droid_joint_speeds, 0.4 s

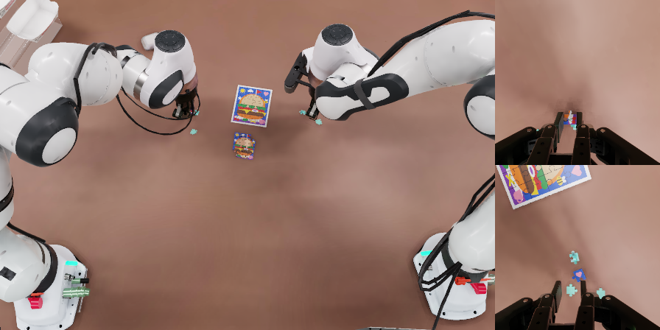R joints 12 24 23 -127 -12 147 -18, 432 -204 42, -4 3 -100, 89 -46 -5, 29. L joints -39 29 -1 -120 -1 150 -106, 458 166 25, 0 0 -100, 93 -36 0, 17. Camera -187 17 1302, 34 -1 -94, -3 -100 0

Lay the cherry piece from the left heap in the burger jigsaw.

[-0.01, 0.08, 0.01, 0.02, -0.09, 0.04, -0.20, 0.66, 0.00, 0.00, 0.00, 0.00, 0.00, 0.00, 0.00, 0.80]
